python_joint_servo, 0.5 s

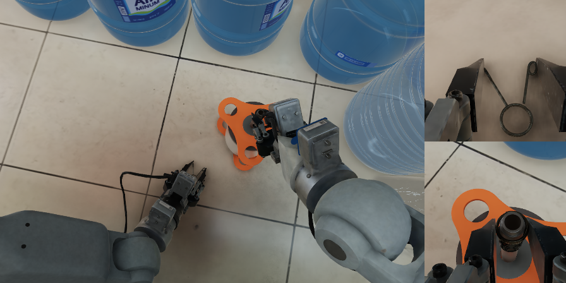R joints -1 50 -77 99 77 -13 23, 479 3 226, 49 48 -73, 71 -71 1, 22. L joints 43 -63 69 -74 -65 -26 -52, 350 87 11, 76 -7 -64, -9 -100 0, 37. Camera 290 28 772, 18 7 -98, 41 -91 1
right.servo_j([-0.017, 0.872, -1.346, 1.734, 1.349, -0.223, 0.402])
right.gripper.move(0.022)
left.servo_j([0.750, -1.097, 1.210, -1.289, -1.135, -0.455, -0.909])
left.gripper.move(0.037)

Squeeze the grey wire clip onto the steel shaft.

right.servo_j([-0.022, 0.875, -1.346, 1.726, 1.345, -0.218, 0.399])
right.gripper.move(0.000)
left.servo_j([0.753, -1.096, 1.205, -1.289, -1.133, -0.452, -0.908])
left.gripper.move(0.028)
